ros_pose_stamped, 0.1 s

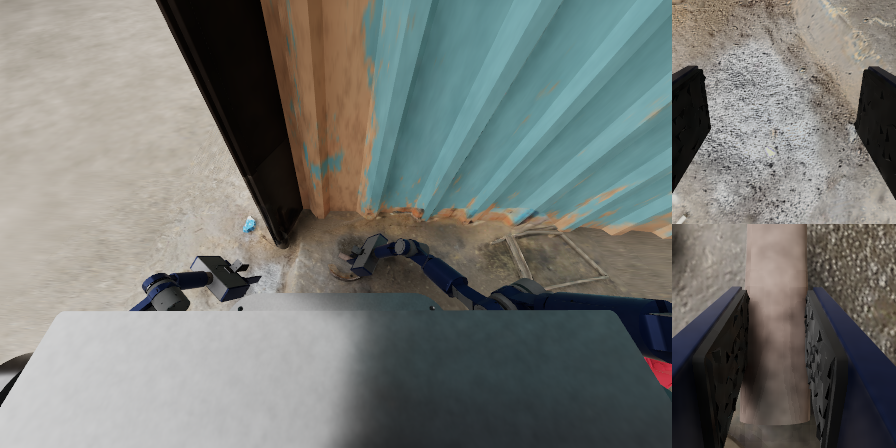R 505 -66 35, 25 44 -86, 88 -48 0, 20. L 400 296 157, 39 -34 -85, -64 -77 1, 57. Base. Camera 120 0 919, 53 0 -85, 0 -100 0
right_pose: {position: {x: 0.5047, y: -0.0658, z: 0.0353}, orientation: {x: -0.831, y: -0.491, z: -0.225, w: 0.131}}
right_gripper: {position: 0.0197}
left_pose: {position: {x: 0.3996, y: 0.2962, z: 0.1565}, orientation: {x: 0.906, y: -0.325, z: 0.251, w: 0.097}}
left_gripper: {position: 0.0570}
base: {forward: 0.0000, left: 0.0000, turn_left: 0.000}

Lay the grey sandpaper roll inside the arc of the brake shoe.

right_pose: {position: {x: 0.5047, y: -0.0653, z: 0.0221}, orientation: {x: -0.831, y: -0.491, z: -0.225, w: 0.131}}
right_gripper: {position: 0.0069}
left_pose: {position: {x: 0.3996, y: 0.2960, z: 0.1566}, orientation: {x: 0.906, y: -0.326, z: 0.251, w: 0.097}}
left_gripper: {position: 0.0561}
base: {forward: -0.0001, left: 0.0000, turn_left: 0.000}
